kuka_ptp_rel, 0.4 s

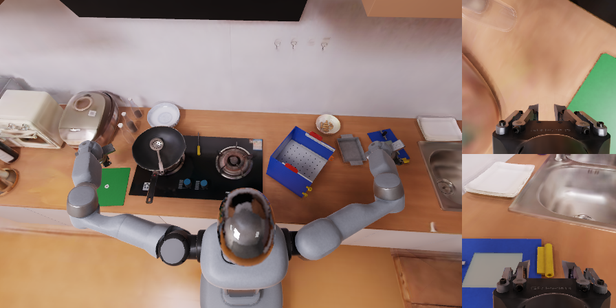R joints 25 28 -103 46 151 1 43, 492 -896 49, 17 -77 -62, -98 -21 -1, 49. L joints 136 18 -68 -55 -26 8 46, 529 734 39, 35 20 -92, -79 -46 -40, 24. Camera -138 24 1257, 49 1 -87, -2 -100 -2

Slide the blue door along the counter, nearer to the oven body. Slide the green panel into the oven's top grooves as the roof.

R: PTP_REL {A1 -12.69, A2 5.30, A3 10.44, A4 -15.37, A5 -0.74, A6 -5.75, A7 -4.91}
R: GRIP(49.9)
L: PTP_REL {A1 5.26, A2 1.17, A3 -0.48, A4 1.39, A5 -2.92, A6 -1.19, A7 -3.45}
L: GRIP(24.3)
